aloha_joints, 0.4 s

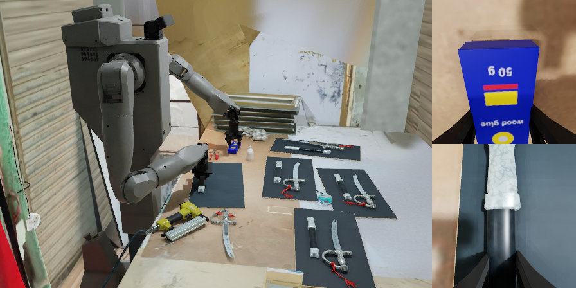R joints -3 -16 56 104 38 -45 62, 268 174 24, -7 50 -86, 99 10 -1, 24. L joints 16 81 -53 -85 -15 -4 50, 399 631 31, 3 6 -100, -98 18 -2, 49. Camera 540 -1752 914, -10 93 -34, 99 11 0
[0.276, 1.418, -0.933, -1.478, -0.258, -0.061, 0.877, 0.55, -0.060, -0.273, 0.977, 1.821, 0.663, -0.781, 1.074, 0.27]

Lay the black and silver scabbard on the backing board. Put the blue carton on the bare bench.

[0.256, 1.401, -0.922, -1.460, -0.270, -0.066, 0.888, 0.08, -0.043, -0.264, 0.954, 1.823, 0.704, -0.763, 1.089, 0.00]
